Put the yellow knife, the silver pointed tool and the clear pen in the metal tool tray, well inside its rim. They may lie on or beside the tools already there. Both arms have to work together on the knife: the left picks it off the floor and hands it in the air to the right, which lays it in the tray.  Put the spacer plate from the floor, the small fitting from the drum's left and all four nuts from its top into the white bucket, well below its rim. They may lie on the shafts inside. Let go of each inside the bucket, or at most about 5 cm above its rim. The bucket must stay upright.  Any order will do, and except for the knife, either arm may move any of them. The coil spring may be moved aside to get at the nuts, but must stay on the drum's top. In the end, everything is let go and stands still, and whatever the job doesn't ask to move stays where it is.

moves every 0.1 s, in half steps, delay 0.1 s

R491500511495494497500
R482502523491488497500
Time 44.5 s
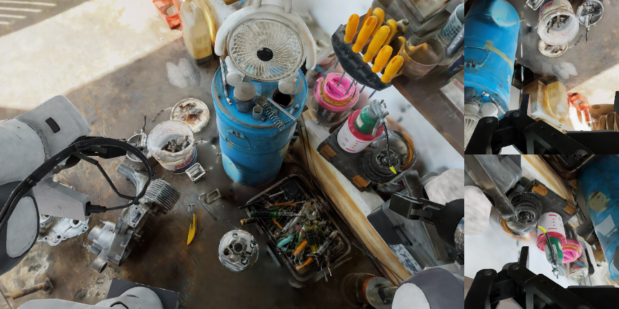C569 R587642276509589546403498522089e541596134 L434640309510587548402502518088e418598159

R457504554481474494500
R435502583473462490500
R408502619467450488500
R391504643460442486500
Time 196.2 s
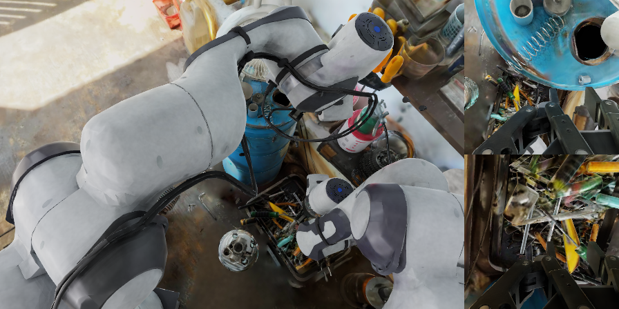C569 R562771295497600504427500432040e568605258 L542676345485597517563496577033e459587260

L501534561509498501500
L505516553508498499500
L510506549509498497500
L513502546509498497500
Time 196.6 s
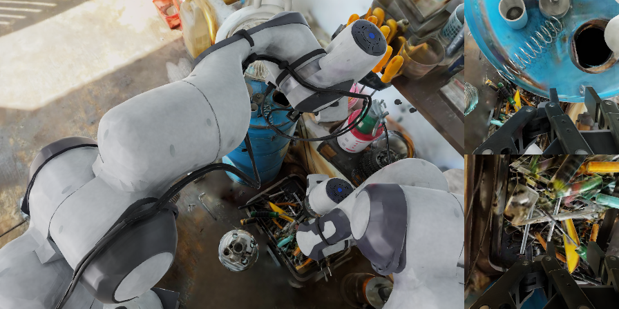C569 R562771295497600504427500432040e568605258 L541681347483597516563498577033e460589262

L515500546509498497500
L513500546509498497500
L513500546509498497500
L513504540508498497500
L511506528
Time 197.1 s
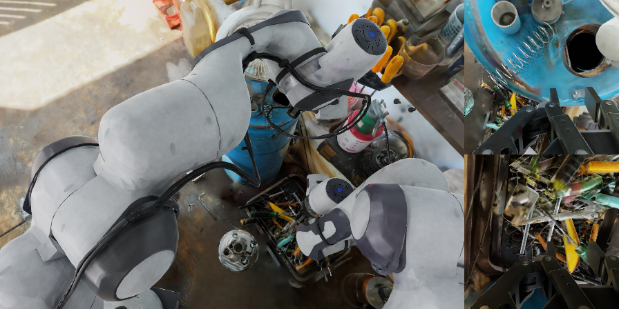C569 R562771295497600504427500432040e568605258 L541680351484597520564495577033e460590263

L508506516
L506502504
hold
L500494494
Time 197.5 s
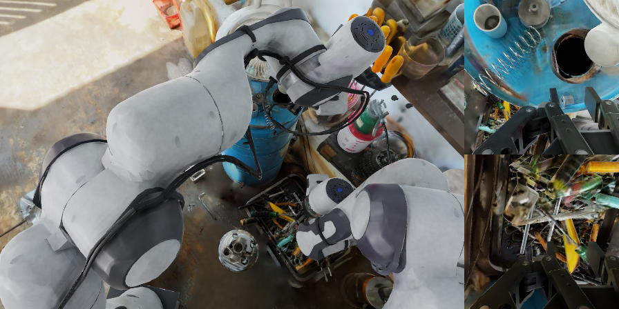C569 R562771295497600504427500432040e568605258 L542682354484597520563494578033e461592265

L500494494
L498496494
L494496496
L494496496
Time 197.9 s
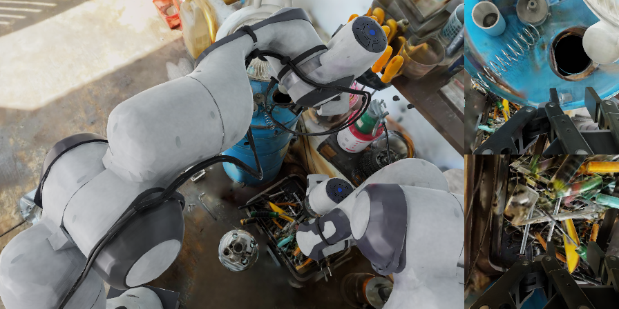C569 R562771295497600504427500432040e568605258 L543681353485597520563494577033e461592265

L492496496
L492496496
L492496496
L491506497
L489516497
L489518497
L489522499
L491524503
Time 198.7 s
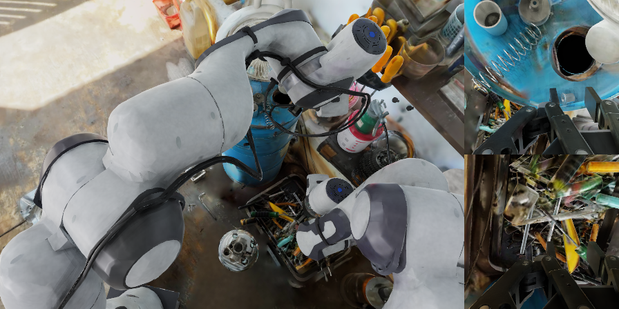C569 R562771295497600504427500432040e568605258 L543682353484597520563494577033e461592265

L494522506
L494522508
L497522509
L497522509
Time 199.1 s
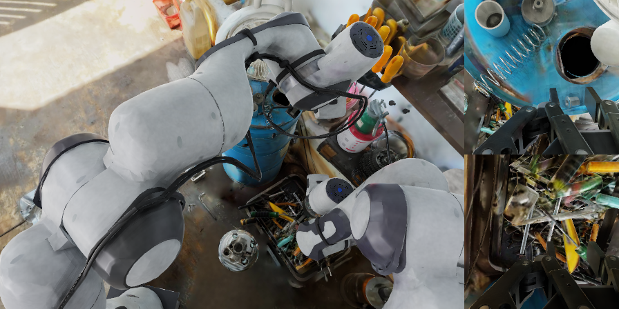C569 R562771295497600504427500432040e568605258 L542684353483597520563495578033e461592265

L499522509
L500518506
L500516506
L504514505
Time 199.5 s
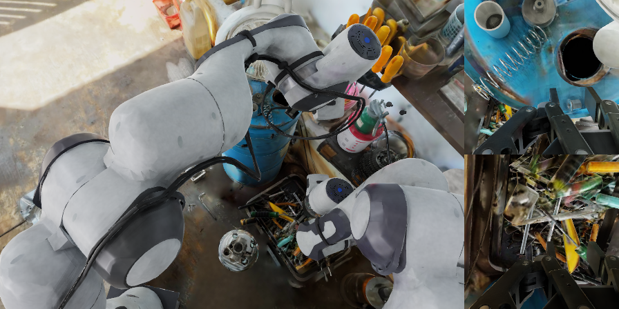C569 R562771295497600504427500432040e568605258 L541685353483596520563495578033e461592266

L508514504
L508514504
L508514504
L508514504
L508514504
L505512503499500498466
L503510503499500498466
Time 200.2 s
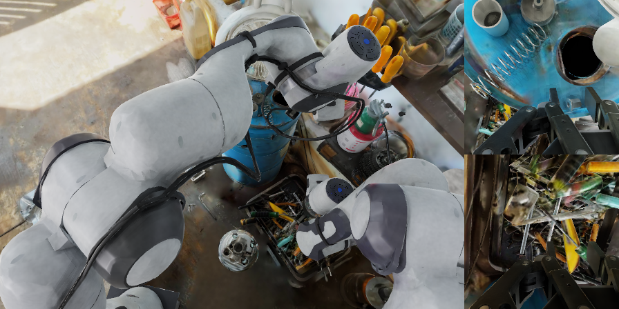C569 R562771295497600504427500432040e568605258 L542686353484597521563494577033e461592266

L501506504499500498467
L501502504500500500484
L499502503500500500485
L499502503500500500485
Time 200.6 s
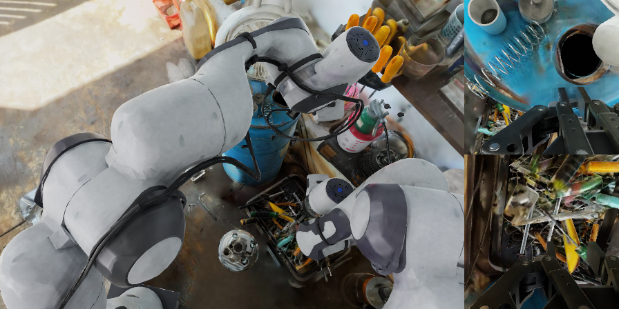C569 R562771295497600504427500432040e568605258 L542686353484597521563494577015e461593266

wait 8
L497484497
L496464493
L488432489499498498490
L481402481
L441378475494492496490
L405366466489488493490
L358378467484482490490
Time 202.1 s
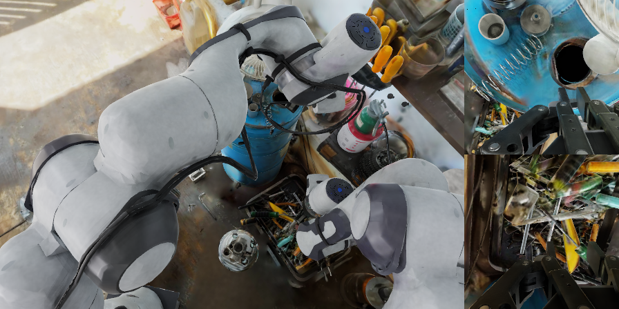C569 R562771295497600504427500432040e568605258 L539677355486597521560491579014e459590263

L322396466482480489490
L302430466482476489490
L296458468484474489490
L302494473483470487490
